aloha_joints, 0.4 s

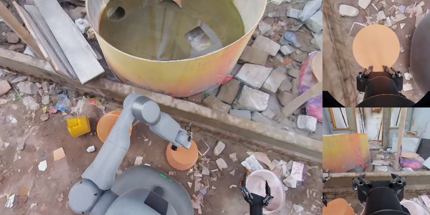R joints -102 57 72 134 45 -31 -18, 419 -338 515, 93 25 -29, 26 -97 0, 97. L joints 142 83 -60 -91 -90 31 7, 398 61 173, 1 -1 -100, -100 -9 -1, 36. Camera 188 41 1411, 30 19 -94, 55 -84 0
[2.482, 1.447, -1.047, -1.580, -1.563, 0.545, 0.116, 0.37, -1.785, 0.991, 1.253, 2.343, 0.783, -0.537, -0.322, 1.00]

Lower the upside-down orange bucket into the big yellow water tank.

[2.488, 1.414, -1.025, -1.606, -1.540, 0.515, 0.104, 0.37, -1.785, 0.991, 1.253, 2.343, 0.783, -0.537, -0.322, 1.00]
